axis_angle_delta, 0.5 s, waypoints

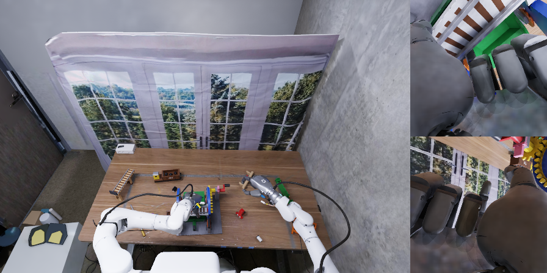R 527 -257 234, 33 48 -81, -92 -4 -39, 27, tips -72 -143 226, -70 -179 228, -35 -148 128, -15 -150 123, 1 -156 117. L 439 11 109, -18 8 -98, 98 5 -18, 61, tips -64 136 222, -66 211 222, -27 155 120, -5 155 118, 13 161 109. Camera -129 -55 1312, 70 1 -71, 1 -100 -1

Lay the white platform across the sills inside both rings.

right position: 0.0 0.0 0.0; rotation: -0.25 -0.13 0.96 0.1; gripper: 2.9; thumb: 0.0 0.0 0.0; middle: 0.0 0.0 0.0
left position: -0.1 -0.1 -1.0; rotation: 0.01 -1.00 0.04 4.4; gripper: 1.8; thumb: 0.0 -0.1 0.0; index: 0.0 0.0 0.0; middle: 0.0 0.0 0.0; little: 0.0 0.0 0.0
